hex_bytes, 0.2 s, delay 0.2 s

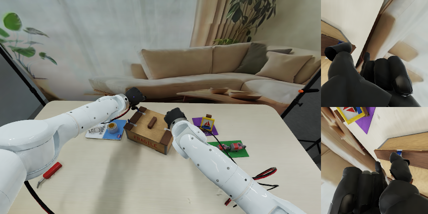R 71 568 465, -2 96 29, 7 29 -96, 39, tips -12 -129 194, -9 -175 193, -20 -127 109, -5 -129 101, 11 -125 93. L -138 569 618, 12 93 34, 36 -36 86, 39, tips -30 112 192, -30 159 187, -33 122 110, -15 126 104, -3 128 97. Camera 704, -1 70 72, 100 1 0

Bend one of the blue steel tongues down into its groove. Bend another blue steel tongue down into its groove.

79A7CF8268008008008F880080080080080080080080080080080080080080080078D7F880F8008008008F1800800800800800800800800800800800800800800800
